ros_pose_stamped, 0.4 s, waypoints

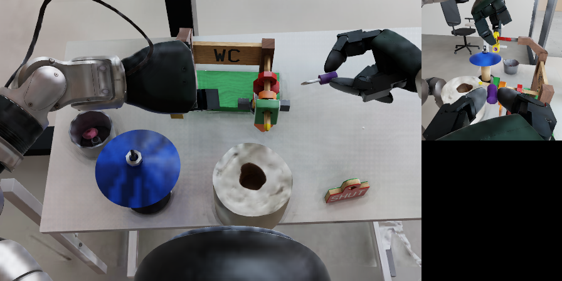R 380 -144 202, -23 94 -25, 97 24 -1, 12, tips -13 77 129, -13 98 127, -50 44 61. L 337 75 211, 20 3 -98, -7 -100 -4, 37, tips 29 63 122, 32 108 128, 53 42 46. Camera -8 5 766, 46 3 -89, 1 -100 -3
right_pose: {position: {x: 0.3797, y: -0.1442, z: 0.2020}, orientation: {x: -0.491, y: -0.620, z: -0.375, w: 0.483}}
right_gripper: {position: 0.0120}
right_thumb: {thumb_x: -0.0129, thumb_y: 0.0773, thumb_z: 0.1287}
right_index: {index_x: -0.0131, index_y: 0.0981, index_z: 0.1270}
right_middle: {middle_x: -0.0500, middle_y: 0.0439, middle_z: 0.0613}
left_pose: {position: {x: 0.3367, y: 0.0751, z: 0.2114}, orientation: {x: -0.994, y: 0.036, z: -0.099, w: 0.018}}
left_gripper: {position: 0.0372}
left_thumb: {thumb_x: 0.0286, thumb_y: 0.0626, thumb_z: 0.1221}
left_index: {index_x: 0.0318, index_y: 0.1078, index_z: 0.1276}
left_middle: {middle_x: 0.0528, middle_y: 0.0415, middle_z: 0.0461}

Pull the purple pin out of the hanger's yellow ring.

right_pose: {position: {x: 0.3792, y: -0.1446, z: 0.2022}, orientation: {x: -0.490, y: -0.626, z: -0.370, w: 0.481}}
right_gripper: {position: 0.0000}
right_index: {index_x: -0.0132, index_y: 0.0982, index_z: 0.1270}
right_middle: {middle_x: -0.0500, middle_y: 0.0439, middle_z: 0.0612}
left_pose: {position: {x: 0.3685, y: 0.0718, z: 0.2135}, orientation: {x: -0.994, y: 0.037, z: -0.100, w: 0.017}}
left_gripper: {position: 0.0000}
left_thumb: {thumb_x: 0.0286, thumb_y: 0.0627, thumb_z: 0.1221}
left_index: {index_x: 0.0318, index_y: 0.1080, index_z: 0.1277}
